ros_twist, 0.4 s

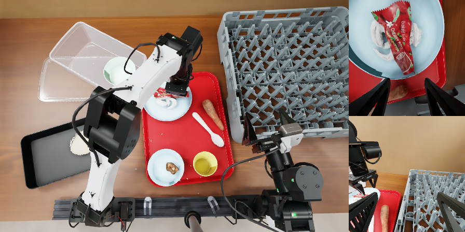R 240 -218 222, 98 18 1, 18 -98 2, 94. L 392 0 88, 4 -9 -100, 97 -25 6, 55. Camera 65 29 789, 30 -1 -95, -2 -100 0

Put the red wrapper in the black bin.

right_twist: {linear: {x: 0.000, y: 0.000, z: 0.000}, angular: {x: 0.00, y: 0.00, z: 0.00}}
right_gripper: {position: 0.094}
left_twist: {linear: {x: 0.001, y: 0.001, z: 0.000}, angular: {x: 0.00, y: 0.00, z: 0.00}}
left_gripper: {position: 0.056}
